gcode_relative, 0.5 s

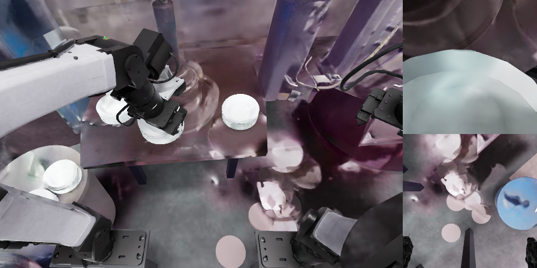R 195 -381 187, 28 -22 -93, -61 -79 0, 94. L 271 97 118, 25 -15 -96, -47 -88 2, 85. Camera -82 -9 561, 58 2 -81, 2 -100 -2

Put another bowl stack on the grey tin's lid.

T1 G91 G1 X0.0 Y0.0 Z0.0 A0.0 B0.0 C0.0 S94.0
T2 G91 G1 X-20.5 Y139.8 Z-14.4 A-0.1 B-0.6 C28.8 S74.4
